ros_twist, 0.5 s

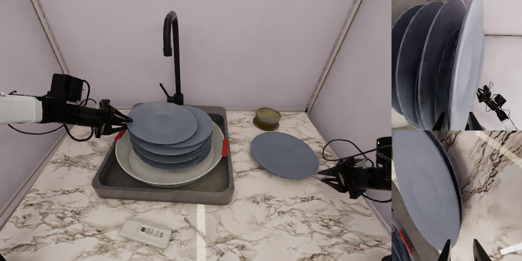R 303 -413 61, 59 35 -73, -63 -36 -69, 23. L 420 217 172, 39 -79 -48, 19 -44 88, 24. Camera -79 1 563, 77 -1 -64, 0 -100 2

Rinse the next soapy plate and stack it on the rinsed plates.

right_twist: {linear: {x: 0.001, y: 0.001, z: 0.000}, angular: {x: 0.00, y: 0.00, z: 0.00}}
right_gripper: {position: 0.024}
left_twist: {linear: {x: 0.000, y: 0.000, z: 0.000}, angular: {x: 0.00, y: 0.00, z: 0.00}}
left_gripper: {position: 0.024}
